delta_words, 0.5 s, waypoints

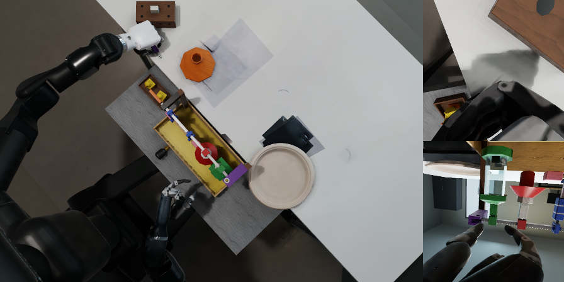R -57 979 -41, 84 17 51, -53 7 85, 30, tips -12 84 178, -16 134 188, -23 87 125, -40 84 125, -57 84 116. L -198 1096 430, 17 98 -9, 83 -9 55, 25, tips 21 96 169, 22 147 174, 26 104 118, 46 107 114, 62 108 107. Camera 1102, 0 100 10, 100 0 0

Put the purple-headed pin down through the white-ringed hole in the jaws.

R right 0 open 5t500501500i500499500 L left 1 up 10 away 2 tipaway 0 close 25t500504499i500496499
